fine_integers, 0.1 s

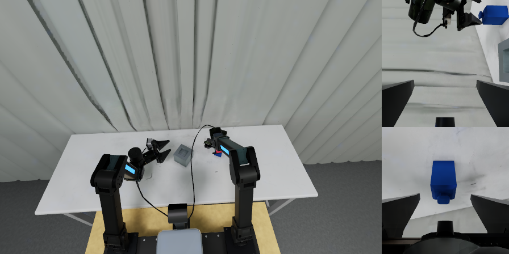R 470 -237 99, 44 -20 -88, 43 90 1, 83. L 426 59 209, 53 -85 -1, -2 0 -100, 84. Camera -97 -37 1002, 64 -3 -77, -5 -100 0
46954,-23662,9890,5888,25815,-1386,8298,42612,5854,20940,-5612,19199,-19070,8380

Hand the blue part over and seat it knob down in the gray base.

48165,-24532,7948,5932,25693,-1690,8380,42612,5855,20941,-5624,19199,-19076,8380
